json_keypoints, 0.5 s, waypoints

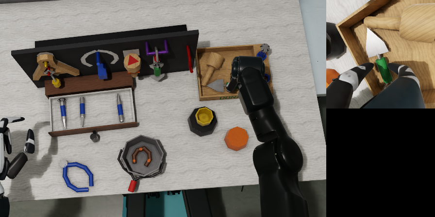R 587 -198 39, -17 21 -96, 88 -41 -25, 24, tips -7 71 199, 0 113 197, -12 80 139, -35 88 135, -57 99 133. L 441 336 243, 62 -71 -35, 74 36 58, 25, tips -16 84 185, -7 162 173, 5 111 123, 28 117 119, 51 127 115. Camera 150 28 1231, 30 -2 -95, -6 -100 0
{"right": {"points": [608.1, -223.2, 154.7, 568.0, -188.9, 44.6, 606.9, -206.8, 33.8], "thumb": [-6.8, 71.0, 199.4], "index": [0.1, 112.8, 197.1], "middle": [-12.0, 80.3, 138.7], "ring": [-34.9, 88.4, 134.7], "little": [-57.2, 99.3, 133.5]}, "left": {"points": [367.3, 421.3, 284.6, 457.7, 344.5, 255.7, 424.6, 328.4, 229.9], "thumb": [-15.6, 84.0, 184.7], "index": [-6.9, 162.2, 172.7], "middle": [4.9, 110.9, 123.2], "ring": [28.0, 116.9, 118.5], "little": [51.2, 127.1, 114.9]}}

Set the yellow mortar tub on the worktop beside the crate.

{"right": {"points": [596.2, -217.9, 214.4, 548.2, -172.3, 108.1, 617.9, -181.0, 96.7], "thumb": [-6.2, 65.1, 200.6], "index": [0.5, 116.3, 198.2], "ring": [-34.9, 88.4, 134.6]}, "left": {"points": [367.5, 421.4, 284.7, 459.3, 345.4, 256.9, 423.2, 327.8, 228.7], "thumb": [-15.6, 84.4, 184.8], "index": [-6.9, 162.1, 172.7]}}
